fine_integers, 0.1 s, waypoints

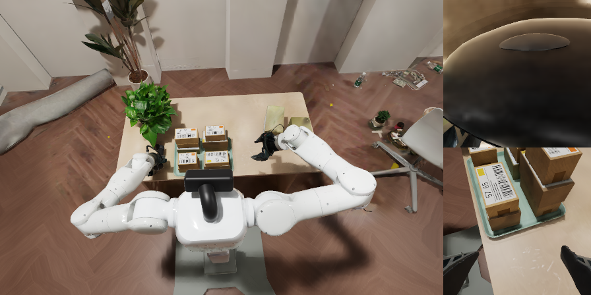R 384 -203 198, 19 62 -76, 96 -28 2, 81. L 430 335 45, 59 -5 -81, 7 100 -1, 50. Camera -199 -46 1256, 49 1 -87, 0 -100 -2
38439,-20318,19773,-20945,-15811,-7828,8078,43027,33510,4475,896,25114,-383,5000

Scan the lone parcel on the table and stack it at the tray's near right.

38428,-20376,19749,-20951,-15786,-7851,8200,44458,33594,3573,879,25077,-480,464
